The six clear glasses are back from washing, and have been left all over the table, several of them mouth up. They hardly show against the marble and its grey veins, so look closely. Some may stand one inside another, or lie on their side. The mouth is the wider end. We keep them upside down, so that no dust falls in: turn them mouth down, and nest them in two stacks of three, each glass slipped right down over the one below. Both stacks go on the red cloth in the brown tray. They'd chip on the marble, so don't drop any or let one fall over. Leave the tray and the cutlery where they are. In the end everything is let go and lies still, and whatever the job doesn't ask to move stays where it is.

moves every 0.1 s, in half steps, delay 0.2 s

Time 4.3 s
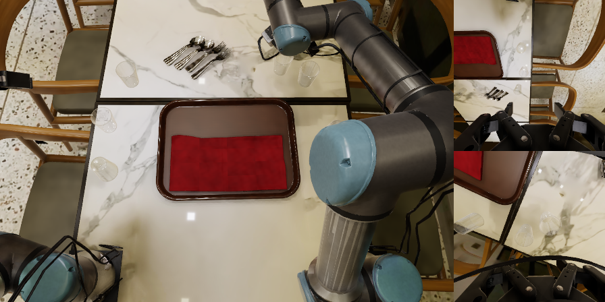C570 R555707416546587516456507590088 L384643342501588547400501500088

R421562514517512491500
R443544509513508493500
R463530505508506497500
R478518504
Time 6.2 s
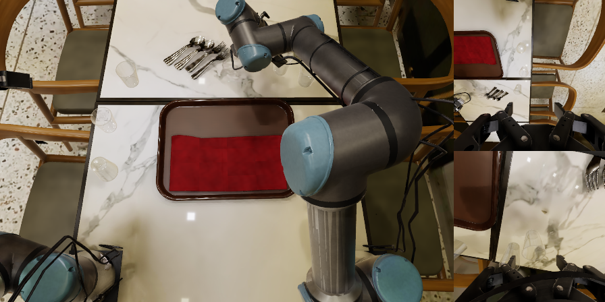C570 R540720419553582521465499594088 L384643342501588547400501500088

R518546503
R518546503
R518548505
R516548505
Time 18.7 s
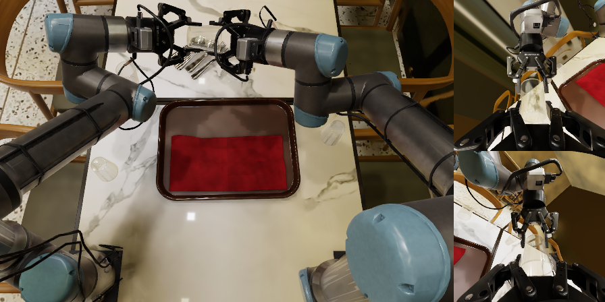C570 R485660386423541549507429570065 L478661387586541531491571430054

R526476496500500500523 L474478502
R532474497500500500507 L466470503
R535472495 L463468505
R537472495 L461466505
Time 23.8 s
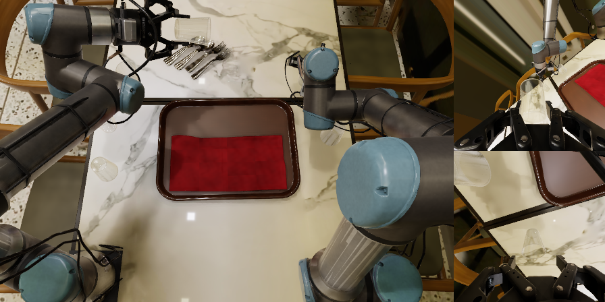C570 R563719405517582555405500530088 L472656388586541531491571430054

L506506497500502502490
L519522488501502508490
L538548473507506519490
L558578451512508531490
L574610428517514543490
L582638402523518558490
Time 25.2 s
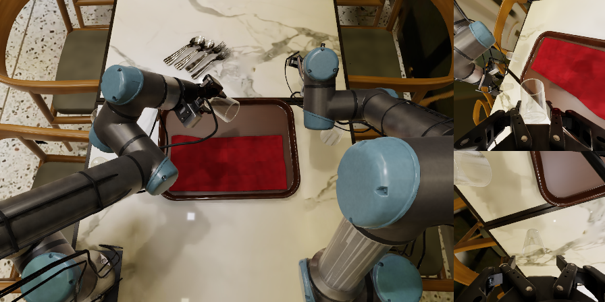C570 R563719404517582554404500529088 L488696357554578530431562462054

L432594396565572594490
L434570418561568583490
L441550439556560573490
L451532456547550558490
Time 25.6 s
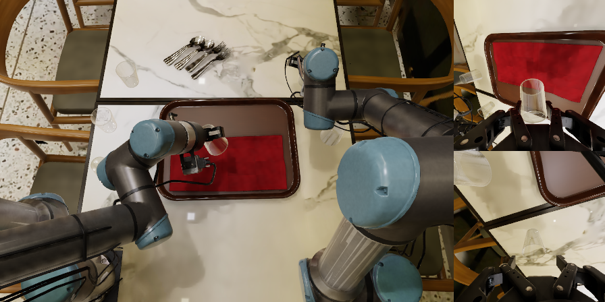C570 R563719404517582554404500529088 L483710342532586539407536495054

L464520471535538543490
L475510482522524528490
L485506491513514517490
L492502495507508509490
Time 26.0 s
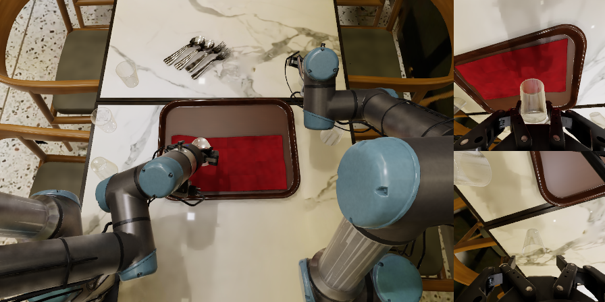C570 R563719405517582554404500529088 L476716334517583553403505525054

L496502498504504504490
hold
hold
hold
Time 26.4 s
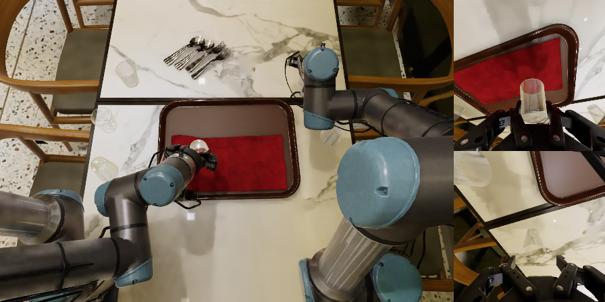C570 R563719405517582554404500529088 L475717333516582555404499529054

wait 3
R500506502 L500512502
R502512504 L502522502498500502490
R503524506 L502534502
R507536511 L500542502
R507542513 L500546502
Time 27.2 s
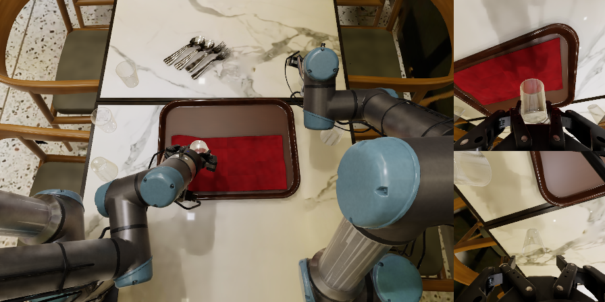C570 R563719405517582555404500529088 L475718333516582556405498530054

R509546513 L498548500
R507548515 L498548500
R507550515 L498550500
R505550514 L498544500
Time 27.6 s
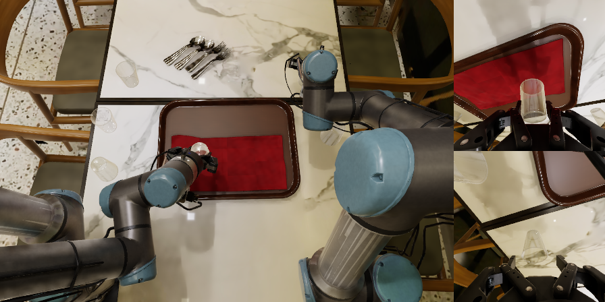C570 R564723406517582555404500530088 L475723333515582555405498530054

R505550516 L500538500
R505544514 L500530500
R503540512 L500522500
R503522508500500500460 L500516500500498500533
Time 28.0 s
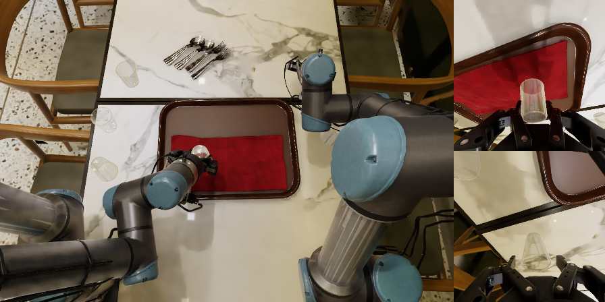C570 R565729408517582555404500530088 L475728333515582555405498530054

R502508506500500500460 L498512500500498500533
R502496504500500500460 L498504500500498500533
R502488502 L500496500500500500533
R502484502500500500460 L500484500500500500527
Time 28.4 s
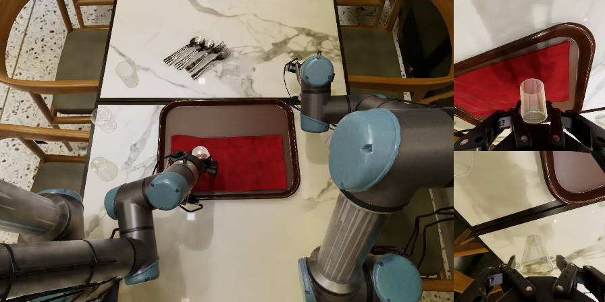C570 R565732409517582555404500530083 L475730333515582555404498529057

R500480502500500500460 L500474500500500500512
R500472502500500500460 L500466500
R500468502500500500460 L500460500
R500464502 L500458500
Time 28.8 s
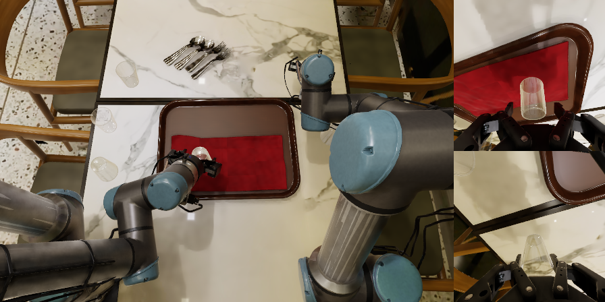C570 R565731409517582554404500530065 L475729333515582555404498529087

R500460500 L500456500
R500460500 L502454500
R500458500 L502454500
R500458502 L502454500
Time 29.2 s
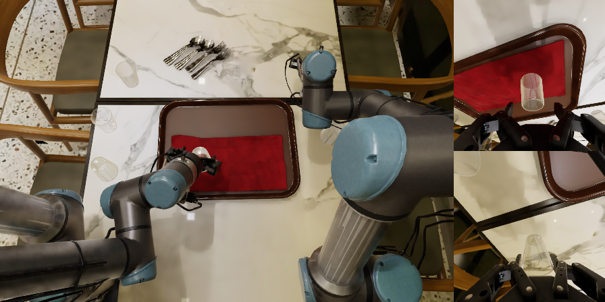C570 R565727409517582554404500530065 L475724333515582555404498529087

R500458502 L502454500
R500458502 L500454500
R500458502 L500454500
R500468502 L500466500
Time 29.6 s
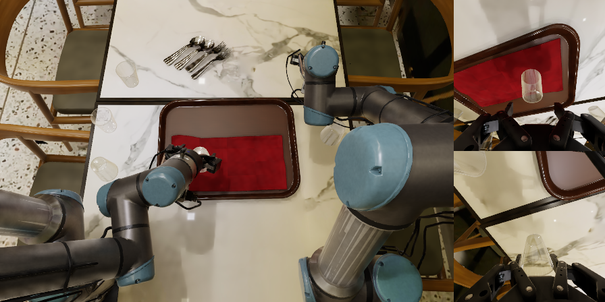C570 R565722409517582554404500530065 L475718333515582555404498529087

R500478502 L500476500
R500486500 L500486500
R500492500 L502492500
R500496500 L502496500
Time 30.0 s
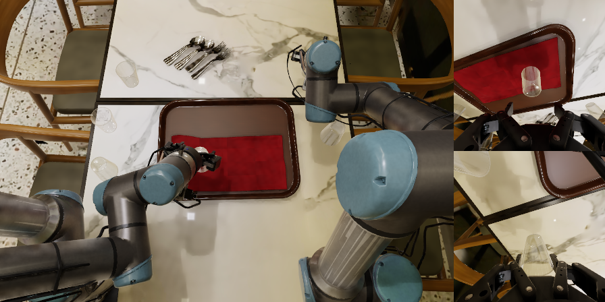C570 R565718409517582554404500530065 L475714333515582555404498529087

hold
hold
hold
hold
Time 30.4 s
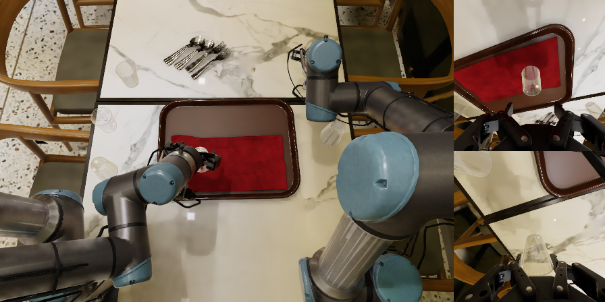C570 R565717409517582554404500530065 L475713333515582555404498529087

hold
L504500502496496496500
L520498506491488485500
L541494511481476468500
L568486524470460447500
L597474538458446426500
L622458556447434407500
L638438579439426393500
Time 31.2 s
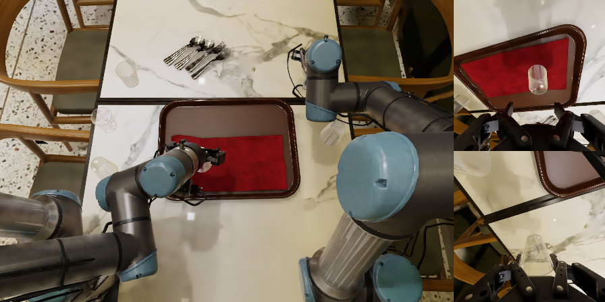C570 R565717409517582555404500530065 L480713334520584551403511520087

L642418602431424384500
L636398623430426378500
L621384638428432378500
L596374648432440380500
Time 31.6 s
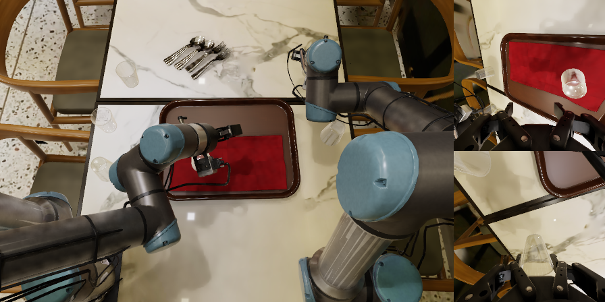C570 R565717409517582554404500530065 L496706342542582540415551485087

L568372648435452388500
L541378640442462399500
L516392624451472412500
L500410600462480429500
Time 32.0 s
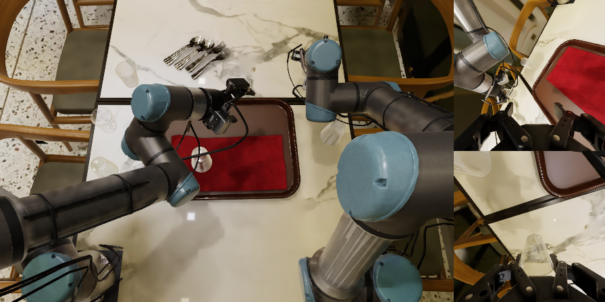C570 R565717409517582554404500530065 L509692359570564533457574448087

L492436574472488450500
L490460547483494468500
L492478527490496481500
L495490514495498492500
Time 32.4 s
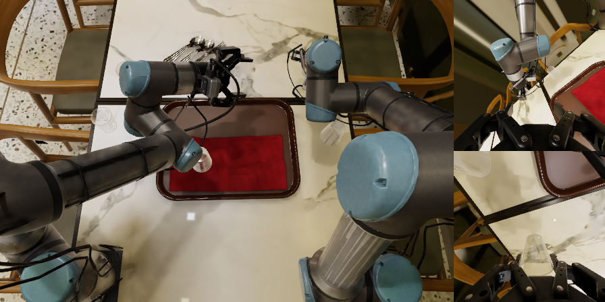C570 R565717409517582554404500530065 L510680372584545531486572432087

L495496508
L498500504
hold
hold
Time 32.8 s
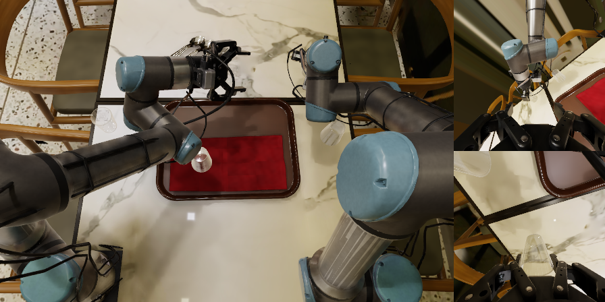C570 R565717409517582554404500530065 L510678374586541530491571430087

R498498500502500504490
R490498495503504512490
R479498490504508526490
R465494481505514543490
R450490472505518559490
R437482463504524575490
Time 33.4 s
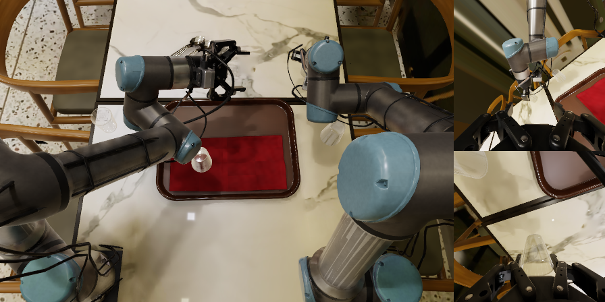C570 R564717408514582555405496531065 L510678375586541531491571430087

R422470453503528591490
R410458445500532602490
R401442434495534610490
R396426425491534616490
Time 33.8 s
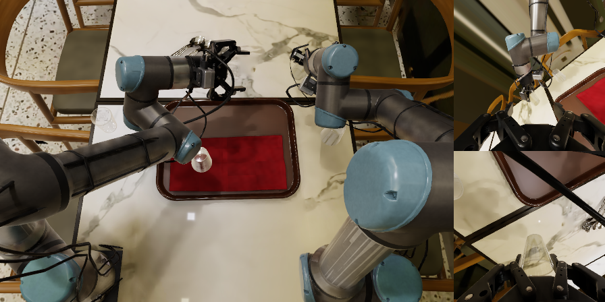C570 R557716404495583556413468539065 L509678375586541531491571430087

R394410417484532619490
R397396411480528621490
R403386408476524618490
R411382404473520612490
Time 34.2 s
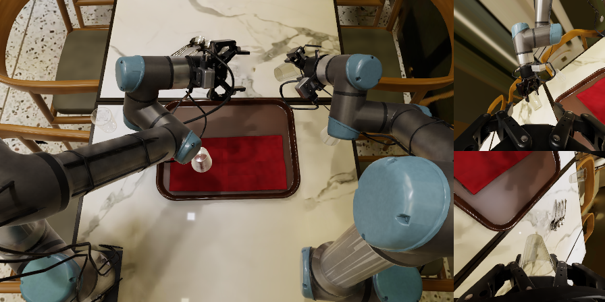C570 R544708396465575557443435551065 L509678375586541531491571430087

R421382405471516604490
R433386410472512592490
R446398419475508580490
R457414432479504564490
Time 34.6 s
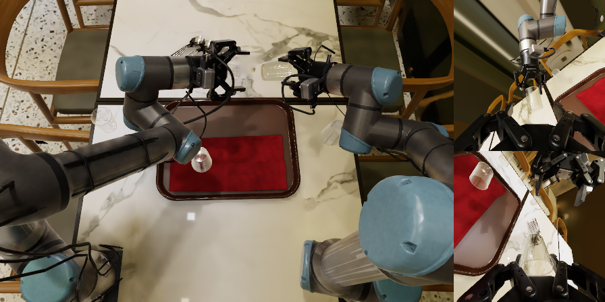C570 R533694385438557554483423562065 L509679375586541531491571430087

R472436450484502547490
R483458466490500529490
R490476481495500518490
R495488490497500508490
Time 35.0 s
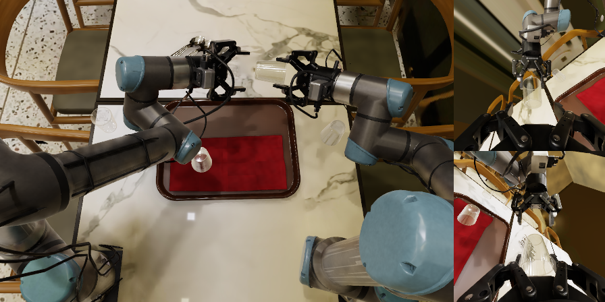C570 R528683377425542551507427569065 L510679375586541531491571430087

R498496496
hold
hold
hold
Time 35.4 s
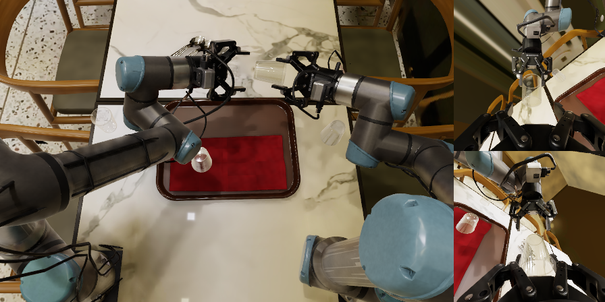C570 R527681375423539551510429570065 L510679375586541531491571430087

L510500501
L520500502
L530502504
L538504505
L542508505
L544510506
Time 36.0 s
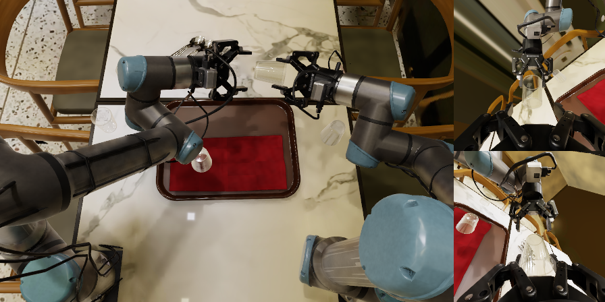C570 R527681375423539551510429570065 L511678375586541531491571430087

L544510506
L542510505
L534510505
L526508504500500500460
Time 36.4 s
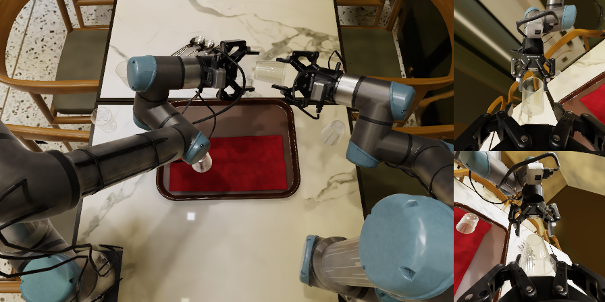C570 R527681375423539551510429570065 L516679375586541530491571430087

L520508506500500500460
L514506505500500500460
L510506503
L506504502500500500460
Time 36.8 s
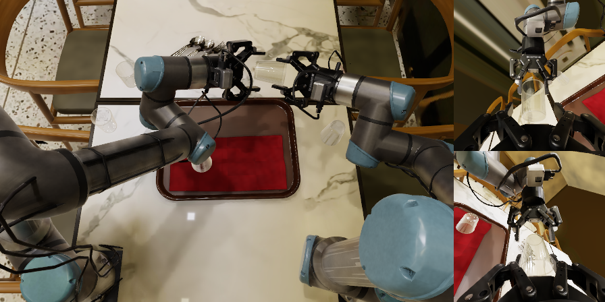C570 R527681375423539551510429570065 L520680375586541530491571430080

L504504502500500500460
L502502502500500500460
L502502502500500500460
R498498498500500502523 L502500502500500500460
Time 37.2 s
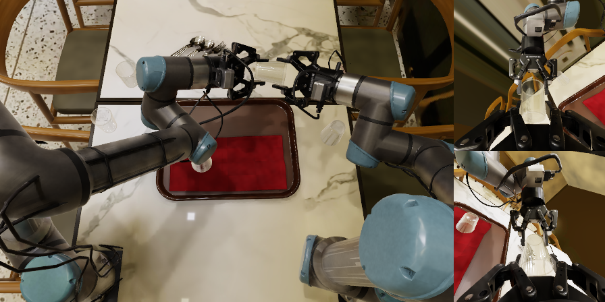C570 R527681375423539551510429570065 L520680376586541530491571430054

R498498498500500502523
R506492497500500502523 L492492503
R516484495500500502523 L484486505
R524478496500500502523 L473478506
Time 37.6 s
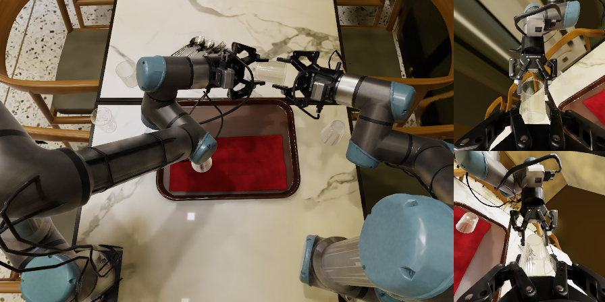C570 R527681375423539551510429570065 L520680376586541530491571430054

R532476497500500500506 L467472505
R534474497 L463472505
R534472497 L463470505
R526476498 L472478504
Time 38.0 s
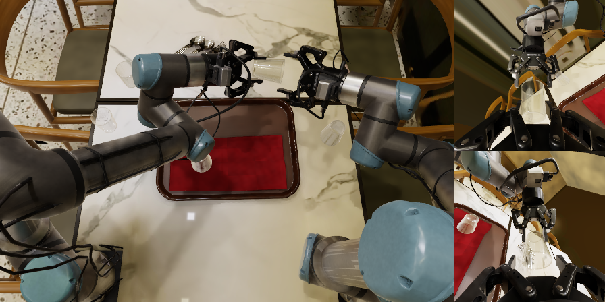C570 R530679375423538551511429570088 L518678376586541530491570430054

R518484497 L480484504
R510490499 L488492503
R506494500 L492496501
R504496500 L496498502
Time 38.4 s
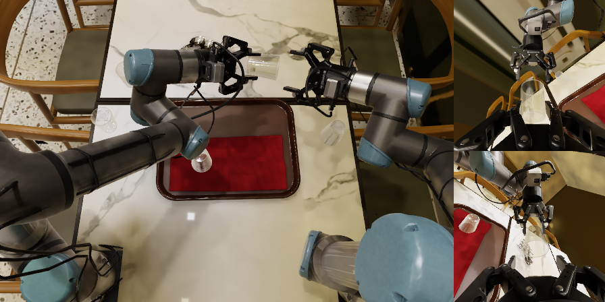C570 R533677374423539551511429570088 L515675376586541530491570430054

R502496500
hold
hold
hold
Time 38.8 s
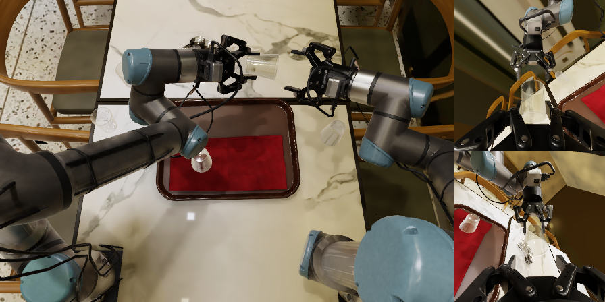C570 R533676374423539551511429570088 L514675376586541530491570430054

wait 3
L500502496502500502490
L503510482507502511490
L505524460514506525490
L504540432525510542490
L494558405535516559490
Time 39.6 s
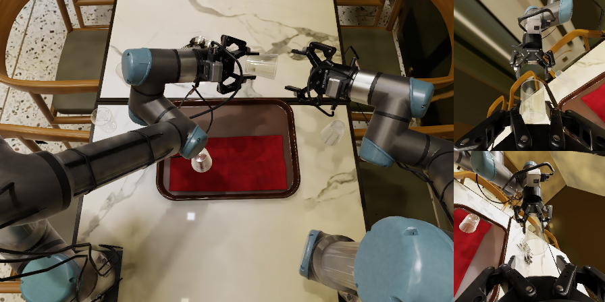C570 R534676374423538551511429570088 L514675376585542531490571430054

L476576380546526576490
L453590360555536591490
L424600347562546603490
L394604345569556612490
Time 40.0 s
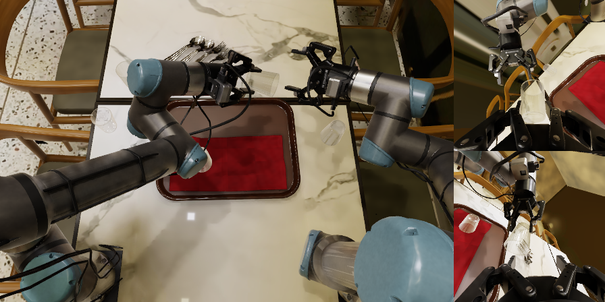C570 R533676374423538551511429570088 L513681366577556532470575441054

L368602351573566618490
L346594365572572620490
L337582386571576618490
L339566409565576610490
